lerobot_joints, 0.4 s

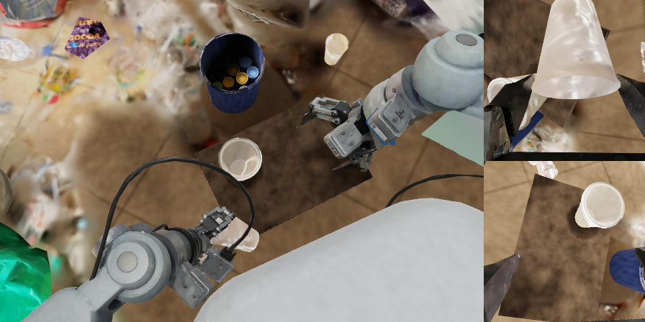R joints -87 10 35 132 7 -11 -58, 274 -183 373, 11 48 -87, 92 29 27, 101. L joints 40 -33 37 -134 46 3 60, 222 27 277, 11 -45 -89, -35 81 -46, 72. Camera 104 38 1207, 23 -10 -97, -41 -91 0
{"right_j1.pos": -87.3, "right_j2.pos": 10.2, "right_j3.pos": 35.2, "right_j4.pos": 131.9, "right_j5.pos": 6.6, "right_j6.pos": -10.7, "right_j7.pos": -58.1, "right_grip.pos": 100, "left_j1.pos": 40.0, "left_j2.pos": -33.3, "left_j3.pos": 37.0, "left_j4.pos": -133.9, "left_j5.pos": 46.2, "left_j6.pos": 2.9, "left_j7.pos": 60.0, "left_grip.pos": 71}

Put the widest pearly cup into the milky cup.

{"right_j1.pos": -87.3, "right_j2.pos": 10.2, "right_j3.pos": 35.2, "right_j4.pos": 131.9, "right_j5.pos": 6.6, "right_j6.pos": -10.7, "right_j7.pos": -58.1, "right_grip.pos": 100, "left_j1.pos": 31.9, "left_j2.pos": -42.2, "left_j3.pos": 42.0, "left_j4.pos": -138.8, "left_j5.pos": 66.6, "left_j6.pos": -9.1, "left_j7.pos": 70.2, "left_grip.pos": 69}
